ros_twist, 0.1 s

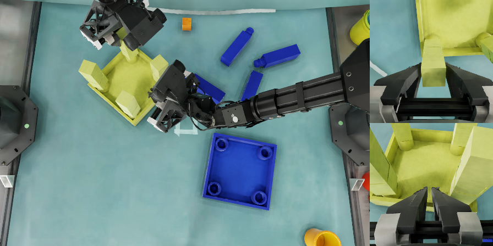R 83 79 39, 45 70 -55, 84 -54 0, 4. L 200 148 112, -1 1 -100, -74 68 2, 31. Camera -131 7 668, 21 -1 -98, 0 -100 1

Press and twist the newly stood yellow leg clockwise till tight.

right_twist: {linear: {x: 0.000, y: 0.000, z: 0.000}, angular: {x: 0.00, y: 0.00, z: 0.00}}
right_gripper: {position: 0.004}
left_twist: {linear: {x: 0.000, y: 0.000, z: 0.000}, angular: {x: -0.04, y: 0.02, z: -0.83}}
left_gripper: {position: 0.020}
